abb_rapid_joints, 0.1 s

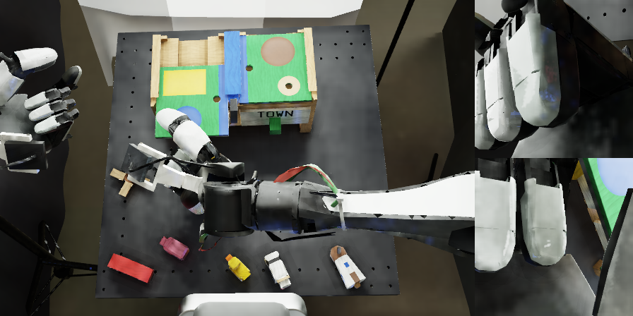R joints -13 -99 61 143 64 -20, 455 124 126, 99 16 -2, 2 0 100, 27, tips 39 99 68, 41 46 73, 22 74 4, 36 74 -10, 49 73 -28. L joints 31 -37 77 -68 41 -31, 506 260 216, 82 -52 25, 8 -34 -94, 34, tips 24 -101 84, 23 -40 86, 23 -73 23, 39 -70 12, 57 -68 2. Camera 129 -10 839, 35 4 -94, 0 -100 -5
T_ROB_R: MoveAbsJ [-12.9,-99.2,61.2,142.9,63.7,-20.1], vmax, fine, tool0;
T_ROB_R: g_MoveTo 27.2;
T_ROB_R: Set_thumb [38.8,98.6,67.8];
T_ROB_R: Set_index [41.2,45.9,73.3];
T_ROB_R: Set_middle [22.2,74.2,4.0];
T_ROB_R: Set_ring [36.3,73.5,-10.5];
T_ROB_R: Set_little [48.7,72.9,-27.9];
T_ROB_L: MoveAbsJ [31.1,-37.1,76.8,-67.8,40.7,-31.2], vmax, fine, tool0;
T_ROB_L: g_MoveTo 34.0;
T_ROB_L: Set_thumb [24.5,-100.7,84.2];
T_ROB_L: Set_index [23.3,-39.7,85.9];
T_ROB_L: Set_middle [23.3,-72.7,22.9];
T_ROB_L: Set_ring [39.5,-70.1,12.5];
T_ROB_L: Set_little [56.8,-67.5,2.1];

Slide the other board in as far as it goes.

T_ROB_R: MoveAbsJ [-13.3,-98.3,55.3,141.1,67.3,-14.9], vmax, fine, tool0;
T_ROB_R: g_MoveTo 34.3;
T_ROB_R: Set_thumb [38.9,98.2,67.7];
T_ROB_R: Set_index [41.2,46.3,73.1];
T_ROB_R: Set_ring [36.2,73.5,-10.5];
T_ROB_L: g_MoveTo 40.3;
T_ROB_L: Set_thumb [24.5,-100.0,84.1];
T_ROB_L: Set_index [23.3,-40.4,85.7];
